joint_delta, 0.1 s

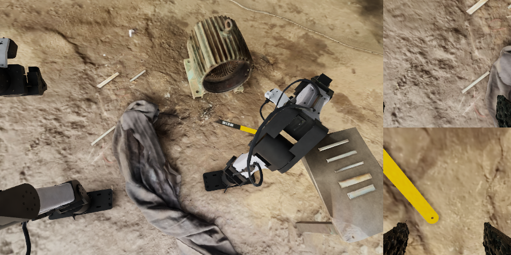R joints -54 84 62 -55 -6 -85, 190 -494 119, 21 -11 -97, 50 -84 21, 65. L joints 12 77 99 -85 6 11, 272 307 320, 46 0 -89, -1 -100 -1, 94. Camera -103 -22 778, 40 -16 -90, -18 -98 10

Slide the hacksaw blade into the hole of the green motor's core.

R525541477502516376501
